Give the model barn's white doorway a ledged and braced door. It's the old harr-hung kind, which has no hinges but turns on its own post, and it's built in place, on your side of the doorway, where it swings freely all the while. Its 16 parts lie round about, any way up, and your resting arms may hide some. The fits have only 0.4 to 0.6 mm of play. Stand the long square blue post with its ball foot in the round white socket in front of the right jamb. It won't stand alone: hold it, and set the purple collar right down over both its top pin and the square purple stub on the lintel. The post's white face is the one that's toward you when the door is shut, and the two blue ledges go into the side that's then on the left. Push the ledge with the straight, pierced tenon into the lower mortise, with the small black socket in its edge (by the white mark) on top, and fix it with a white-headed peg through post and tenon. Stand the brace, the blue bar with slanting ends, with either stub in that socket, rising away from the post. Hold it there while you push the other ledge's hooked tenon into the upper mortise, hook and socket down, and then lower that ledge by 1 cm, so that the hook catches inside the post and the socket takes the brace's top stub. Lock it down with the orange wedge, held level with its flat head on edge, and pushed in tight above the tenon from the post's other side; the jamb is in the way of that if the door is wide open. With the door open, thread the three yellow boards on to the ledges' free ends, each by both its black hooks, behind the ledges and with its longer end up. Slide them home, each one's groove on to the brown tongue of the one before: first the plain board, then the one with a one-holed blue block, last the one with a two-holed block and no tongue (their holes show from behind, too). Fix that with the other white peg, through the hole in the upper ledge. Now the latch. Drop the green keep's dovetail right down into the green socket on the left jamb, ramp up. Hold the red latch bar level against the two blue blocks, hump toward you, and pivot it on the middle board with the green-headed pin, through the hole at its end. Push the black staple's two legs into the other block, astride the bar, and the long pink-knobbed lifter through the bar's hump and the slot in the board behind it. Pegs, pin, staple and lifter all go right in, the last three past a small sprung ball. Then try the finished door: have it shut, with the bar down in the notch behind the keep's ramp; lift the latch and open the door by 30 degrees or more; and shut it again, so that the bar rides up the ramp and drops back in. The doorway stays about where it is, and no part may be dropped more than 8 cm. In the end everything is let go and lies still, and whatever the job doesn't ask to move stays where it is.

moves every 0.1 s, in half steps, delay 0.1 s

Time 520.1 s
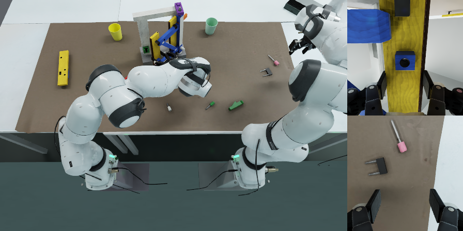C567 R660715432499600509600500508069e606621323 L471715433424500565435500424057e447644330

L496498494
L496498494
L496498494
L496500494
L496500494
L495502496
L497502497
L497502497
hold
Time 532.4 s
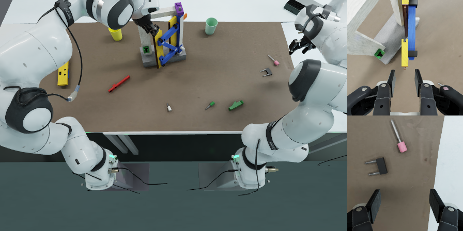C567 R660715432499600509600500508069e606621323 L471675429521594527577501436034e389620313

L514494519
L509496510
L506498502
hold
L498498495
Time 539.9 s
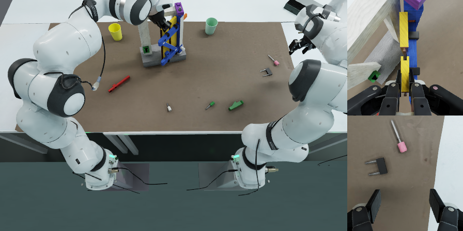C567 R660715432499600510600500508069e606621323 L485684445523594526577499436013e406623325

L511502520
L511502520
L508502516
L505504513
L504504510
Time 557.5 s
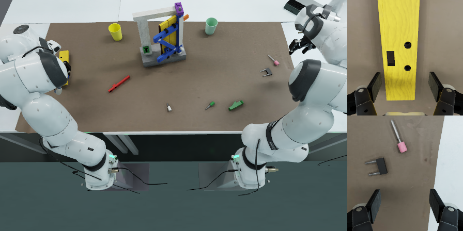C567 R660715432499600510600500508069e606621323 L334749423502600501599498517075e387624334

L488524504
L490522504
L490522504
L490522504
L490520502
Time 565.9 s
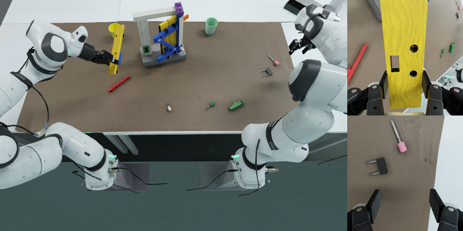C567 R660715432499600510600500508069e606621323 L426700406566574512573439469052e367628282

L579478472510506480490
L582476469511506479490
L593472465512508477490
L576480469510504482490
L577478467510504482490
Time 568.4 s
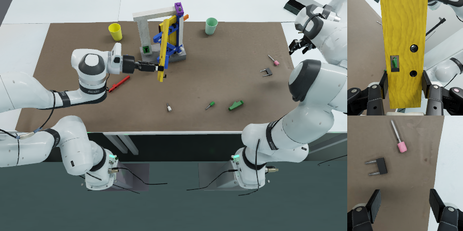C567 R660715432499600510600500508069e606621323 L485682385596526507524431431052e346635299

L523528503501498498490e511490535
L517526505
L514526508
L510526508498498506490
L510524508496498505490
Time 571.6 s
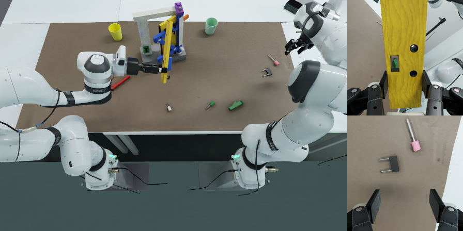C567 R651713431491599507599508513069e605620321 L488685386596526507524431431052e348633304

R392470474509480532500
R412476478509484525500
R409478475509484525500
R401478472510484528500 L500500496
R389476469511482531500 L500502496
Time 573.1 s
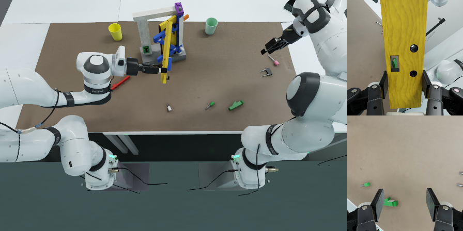C567 R610703423452588502581544539061e601619312 L487685385596526507523431431052e347634304

R406476470512486529492
R394472469510484532492
R416478474511488526500
R416476474511488526500
R409474473512486529500
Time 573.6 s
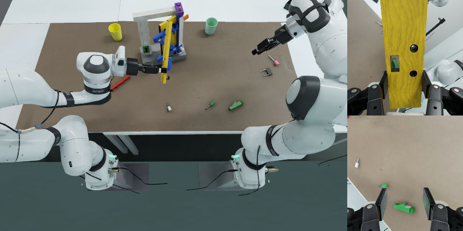C567 R595700420440580498570554547052e600619310 L487685385596526507523431431052e347634304

R396470470510484532500
R418478474511488526500
R416478474510488528493
R410474471509488530493
R398470469510486534494
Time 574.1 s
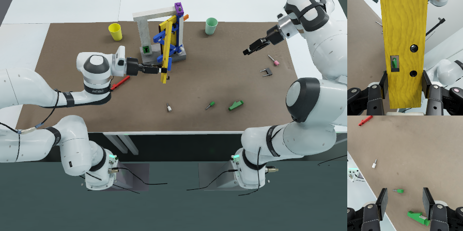C567 R582696417431572493559561553048e600619310 L487685385596526507523431431052e347634304

R420476473511490526500
R418476474511490526500
R410474471509488530500
R398468469510486532500
R420476473508490527500
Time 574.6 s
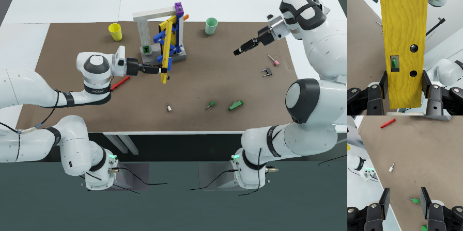C567 R568693414423562487544568559045e599619310 L487685385596526507523431431052e347634304

R419476475508490527500
R415474476509490530500
R402472475510488534500
R424480479508492527500
R422482479508490527500
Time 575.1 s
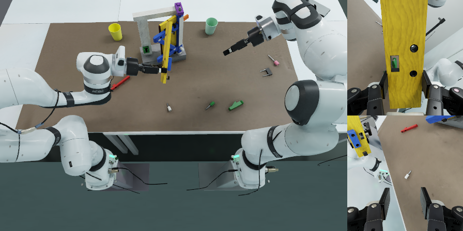C567 R552688410416551480528572564045e599619310 L487685385596526507523431431052e347634304

R417478481507490531500
R404474480507488535500
R426484486506490528500
R423486487506490528500
R418482488505490530500
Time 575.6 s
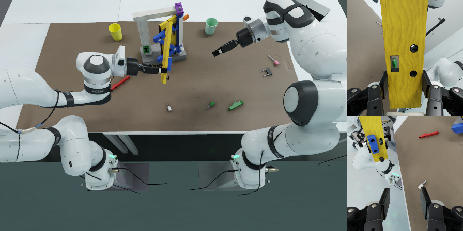C567 R539685406412540473513573567045e598619312 L487685385596526507523431431052e347634304

R407476485505488535500
R427482489504490528500
R424482490504490528500
R421478493505490530500
R414472494506488533500
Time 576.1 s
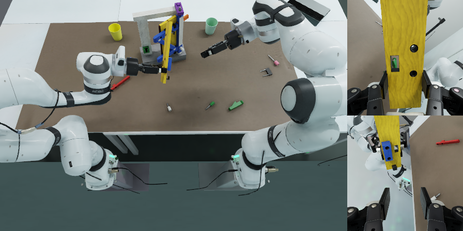C567 R525682402411528465497574568045e597619315 L487685385596526507523431431052e347634304

R427478498506492528500
R435480501504492526500
R444480505503494523500
R448480505503496523500
R452482506504496521500
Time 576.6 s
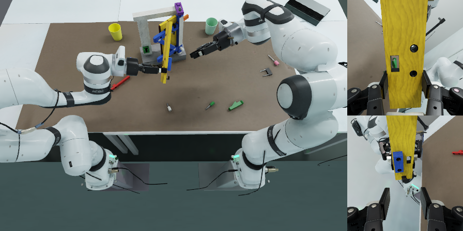C567 R515679399411520459485572568045e595620319 L487685385596526507523431431052e347634304

R458484507503498519500
R465484507504498517500
R468484509502500516500
R468484509502500516500
R468486509502502516500
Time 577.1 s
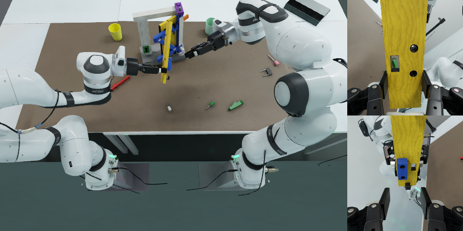C567 R509678398412515455478571567045e594620322 L487685385596526507523431431052e347634304

R468488509502502516500
R475490509503502514500
R481490509503502514500
R486490512502504512500
R488490512502504512500
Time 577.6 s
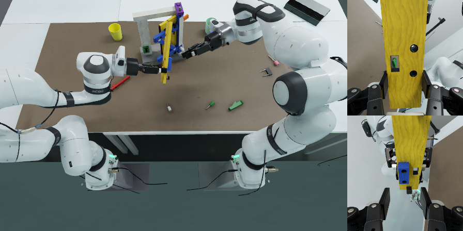C567 R507677397412513454475570567045e593620323 L487685385596526507523431431052e347634304

R488490512502504512500
R488490512502504512500
R492494510501504509500
R493498506
R497500503
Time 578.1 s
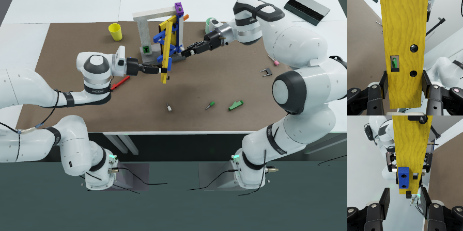C567 R506676399411509455473568568045e593621324 L487685385596526507523431431052e347634304

hold
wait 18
R481500488
R464500478
R447502471
R441506469502502496500
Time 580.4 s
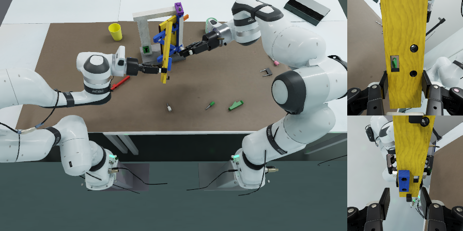C567 R502676398411508455472568568045e593621324 L487685385596526507524431431052e347634304

R455508473
R464508477
R471506481
R474506485496506498500
R476508486496504498500
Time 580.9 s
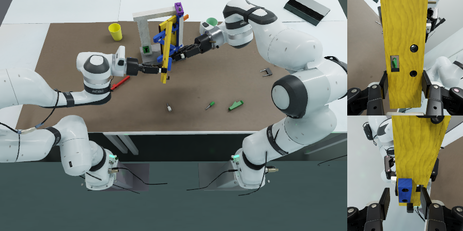C567 R494676394411509454472567569045e592620322 L487685385596526507524431431052e347634304

R479508487
R480508490
R482506490
R482506490
R482506490
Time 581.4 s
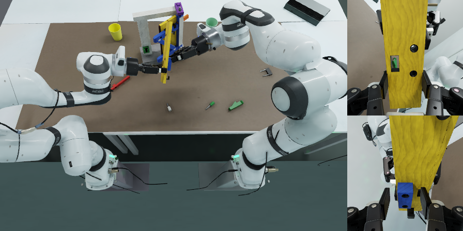C567 R491676392411509454471567568045e591620322 L487685385596526507524431431052e347634304

R486506492
R492506494
R494506498499504497500
R496504498499504497500
R497504497
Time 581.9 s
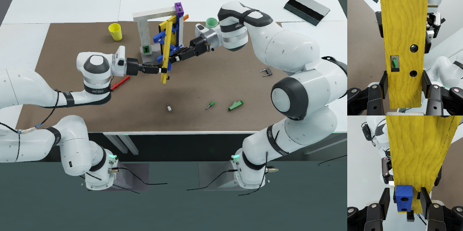C567 R490677391411509455472567569045e591620321 L487685385596526507524431431052e347634304

hold
hold
hold
hold
hold
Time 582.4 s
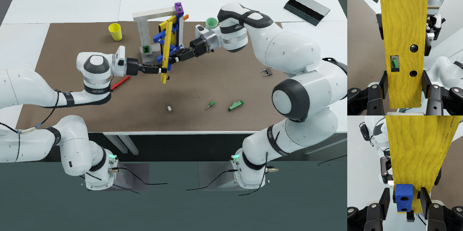C567 R489677391411510456473568569045e591620320 L487685385596526507524431431052e347634304

hold
R501498503500500500460
R501498503500500500460
R499498502500500500460
R498498499500500500472
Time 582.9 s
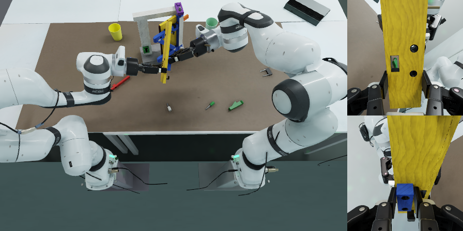C567 R490677391411510456474568569024e591620320 L487685386596526508524431432053e347634304

R498500499500500500475 L503498499
R498500499500500500475
R498500499500500500475
hold
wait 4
R498500499500500500477
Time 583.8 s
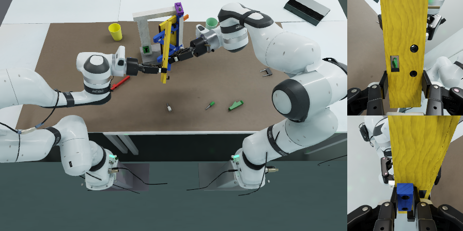C567 R490677391411510456474568569022e591620320 L487685386596526507524431432053e348633304

R498500499500500500477
R498500499500500500477
L501500498
L499500497
L499500497500500500517
L499500497500500500517
L499500497500500500517
L498500499500500500513
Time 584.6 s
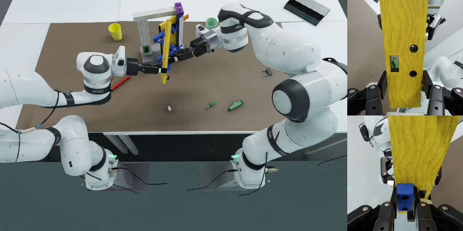C567 R489677391411510456474568569022e591620320 L487685385596526507523431431062e348633304

L497502503
R507498505 L497502503
R507498505 L497502503
R507498505 L497502503
R505498504 L497502503
L497502503
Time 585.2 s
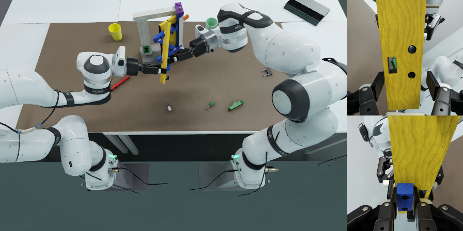C567 R489677391410510457474568569022e591620320 L488685385596526506523431431069e348633304

L497502503
hold
hold
hold
hold
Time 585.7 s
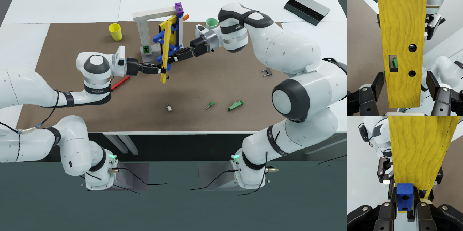C567 R489677391410510457474568569022e591620320 L487685385596526507524431431069e347634303

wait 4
L477494497
L454488496
L434480492
L421472482
L416468472500502494500
L417466465500502494500
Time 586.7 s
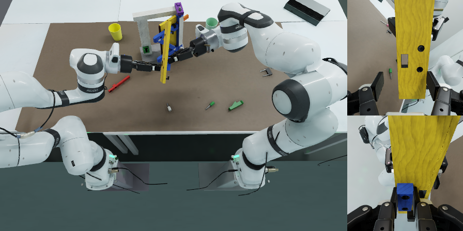C567 R489677391411510456474568569022e591620320 L478684388595529508526432432069e346636296

L443472465500502494500
L467480469500502494500e481532442
L461496484495496507500e508516434
L446510499490488520500
L441512506489486521500
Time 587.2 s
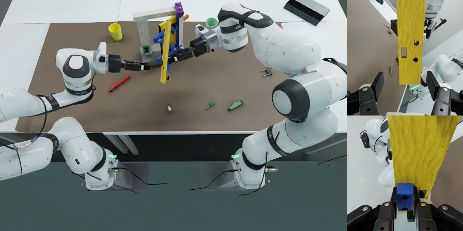C567 R489677391411510456474568569022e591620320 L469682387595529509528432433069e344640285

L429514514487484525500
L423516518486482529500
L436514514487484525500
L431510519487484527500
L429512525483482530500
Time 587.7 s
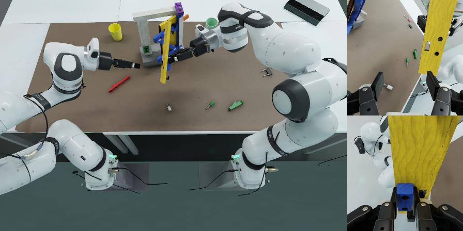C567 R489677391411510456474568569022e591620320 L454686392586548518549434443069e353639272

L439510522485484526500e567478469
L434512529484484528500
L430520534482482534500
L439522533483484530500
L435522538483484532500
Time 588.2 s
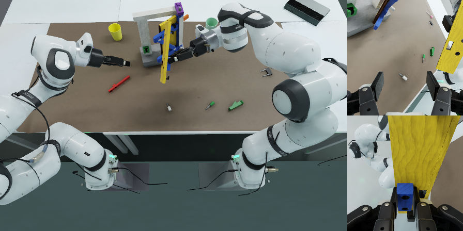C567 R489677391411510456474568569022e591620320 L442688396575562523565439454069e362637266

L429524540481482535500
L440520536481486529500
L435520536481484531500
L430522538480482533500
L439520533481484529500
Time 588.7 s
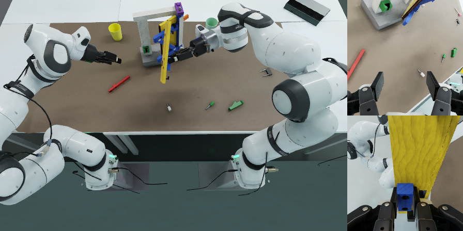C567 R489677391411510456474568569022e591620320 L428692402559577525580450467069e372633267

L433520535481482531500
L428522537479482535500
L438520535481484529500
L435520538481484531500
L427524539480482533500
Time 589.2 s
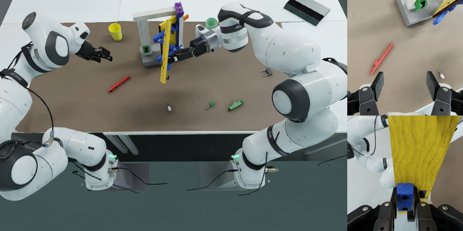C567 R489677391411510456474568569022e591620320 L415695407539589525592464482069e380628271

L439522533481484529500
L435520536479482530500
L436520534480484528500
L439518533480484528500
L459514526485490520500
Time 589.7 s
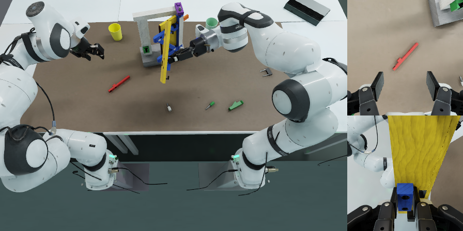C567 R489677391411510456474568569022e591620320 L400699413517597520599483497069e387624280

L467514523486490518500
L469512517487492516500
L470512516488492514500
L472510514488492512500
L478510512489494511500
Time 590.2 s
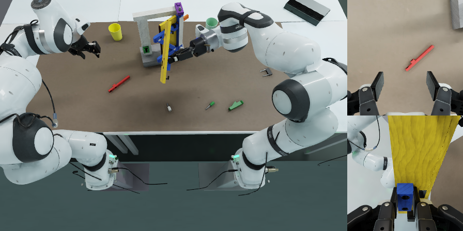C567 R489677391411510456474568569022e591620320 L394700416507598516600492503069e389622286

L480510511489494511500
L483510510489494511500
L483508510490494509500
L485508511490496509500
L490508509491498507500
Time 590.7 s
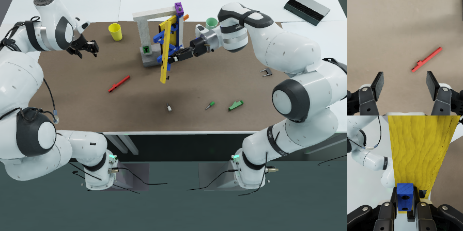C567 R489677391411510456474568569022e591620320 L390701418501599514600498507069e391621289

L495506507491498505500
L498506504492498503500
L499504502492498503500
L499504502493500501500
L499504502493500501500
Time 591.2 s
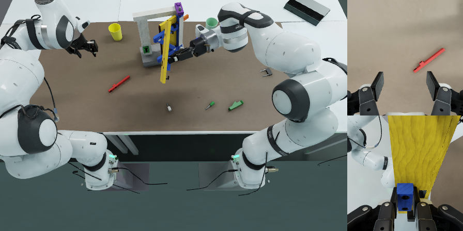C567 R489677391411510456474568569022e591620320 L390701418500599513600499508069e391621290

L500504504495500502500
L500504504
L501504503
hold
hold
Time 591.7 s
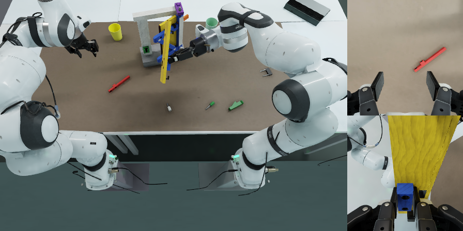C567 R489677391411510456474568569022e591620320 L390702419499599510600500508069e392620293

hold
L499498497
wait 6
R496506505498502484490
R491512507496506468490
R486516514493508454490
R479514513494512446490
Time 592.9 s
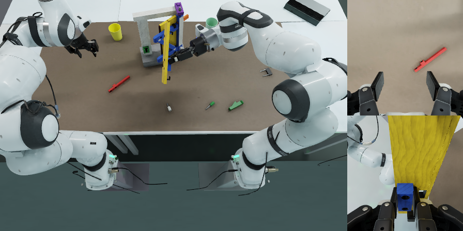C567 R490679392412517456479571567022e591620320 L390702419499599510600500508069e392620293

R476510510495512444490
R478508506497514445490
R482508508497514445490
R484510508497516445490
R483510510497516445490
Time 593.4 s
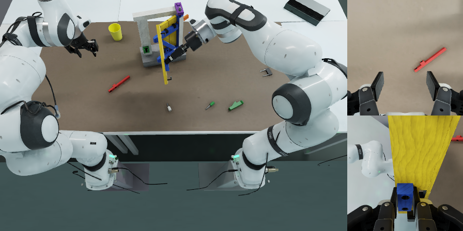C567 R487683394423548458512575565022e590620318 L390702419499599511600500508069e392620293

R482512512496516446490 L501502498
R479512513496516446490 L501502498
R475514518495514448490 L501502498
R472518521495514448490 L501502498
R470520525495514450490 L501502498
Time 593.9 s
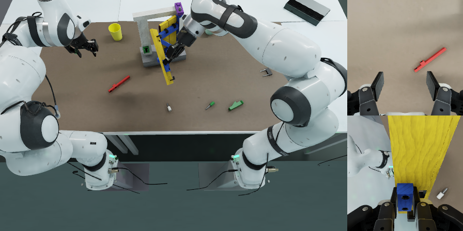C567 R486686395442573462543566561022e587620320 L390702419499599511600500508069e392620292

R468520526497514449490 L501502498
R467520523499516450490
R466518520507518453490
R466516520514520456490
R466514519522522462490
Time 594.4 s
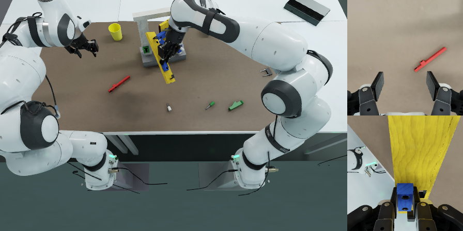C567 R483691399467589470568545557022e582623327 L390702419499599510600500508069e392620292

R467514517529524467490
R466514519535524469490
R467514517538524470490
R465516516539524473490
R463516517539524475490
